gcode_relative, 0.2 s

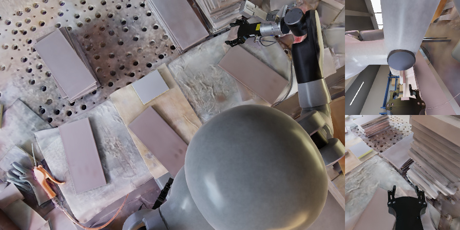R 435 -361 109, 52 50 -69, 69 -72 0, 69. L 55 141 58, 51 -86 0, 0 0 -100, 35. Camera 134 84 1100, 13 -8 -99, -50 -87 0

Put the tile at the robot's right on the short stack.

T1 G91 G1 X-1.1 Y-0.6 Z-15.2 A-2.6 B2.4 C1.6 S69.4
T2 G91 G1 X0.0 Y0.0 Z0.0 A0.0 B0.0 C0.0 S33.9
